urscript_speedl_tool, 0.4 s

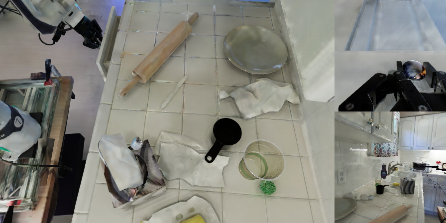R -288 728 700, 46 89 -2, 7 -1 100, 36. Camera 595, 0 89 45, 100 0 0

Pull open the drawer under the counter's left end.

speedl(in_tool([0.097, 0.001, -0.050, 0.00, 0.00, 0.00]), a=5)
rq_move(255)
